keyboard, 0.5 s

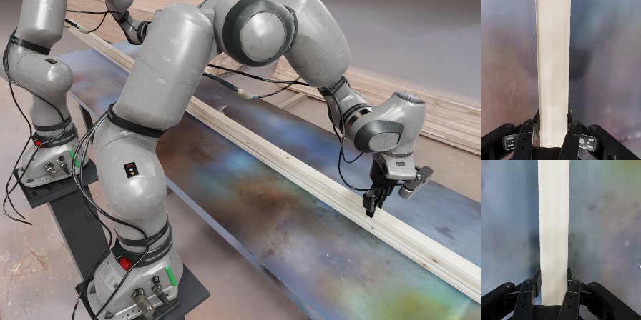R 379 684 703, 0 100 0, -76 0 -65, 39. L -319 681 1528, 2 100 -2, 77 0 64, 39. Camera 756, 0 59 81, 100 0 0

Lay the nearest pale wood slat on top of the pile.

R> a1 f6 s1 x39 L> a1 f6 x39
